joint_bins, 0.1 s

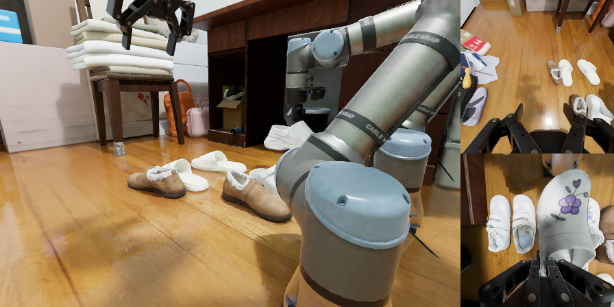R joints -73 -66 -129 -75 85 -166, 339 -279 189, 2 -9 -100, -5 99 -9, 11. L joints -44 -53 -111 -85 71 42, 371 280 414, 47 0 -88, 0 -100 -1, 88. Camera -64 522 339, 66 -71 -26, -73 -68 0

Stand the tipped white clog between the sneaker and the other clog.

128 127 126 131 128 128 0 128 128 128 128 128 128 255
